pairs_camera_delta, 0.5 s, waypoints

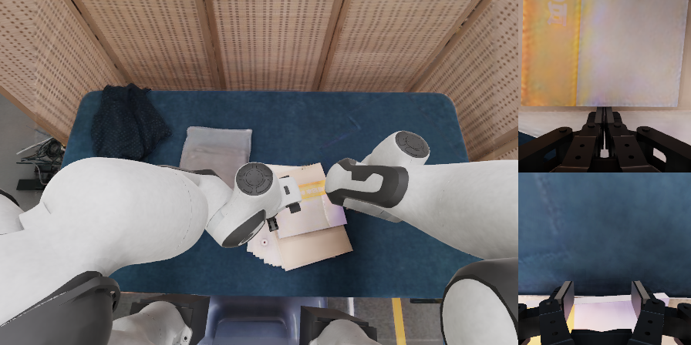R 266 75 838, -10 40 91, 29 89 -36, 52. L 32 123 819, 12 34 93, 28 89 -36, 2. Camera 858, -1 -36 -93

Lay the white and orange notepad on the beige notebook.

R: position x=-9 y=-4 z=+23 rotation rx=-0.1 ry=-0.8 rz=+1.7 grip=+1 | L: position x=-3 y=+8 z=+12 rotation rx=+1.0 ry=+0.9 rz=+0.0 grip=-2
